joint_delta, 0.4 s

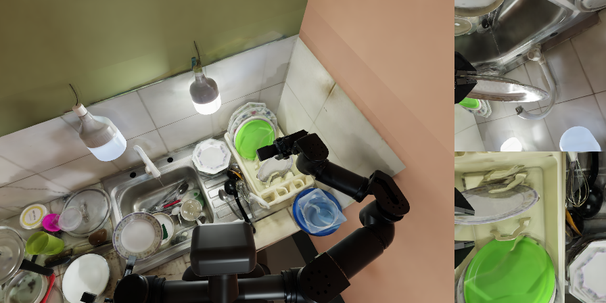R joints -86 -62 87 -114 1 32 70, 507 -245 238, 28 11 -95, 90 31 30, 29. L joints 96 39 14 -124 107 -23 -56, 115 369 129, 98 -20 -2, -5 -34 94, 4. Camera 15 -22 1194, 47 -1 -88, -5 -100 -2

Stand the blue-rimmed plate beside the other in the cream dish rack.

R500500500500500500500501 L425496440459391451568496
